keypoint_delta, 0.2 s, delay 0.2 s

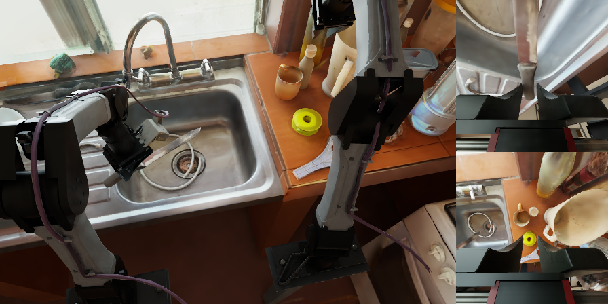R 225 462 620, -4 82 57, 99 -3 11, 33. L -270 707 369, 9 100 -1, 63 -7 -77, 31. Camera 907, 0 85 52, 100 0 0

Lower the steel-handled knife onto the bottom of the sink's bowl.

R466552531486517463493519474 L554531519483501503512500488
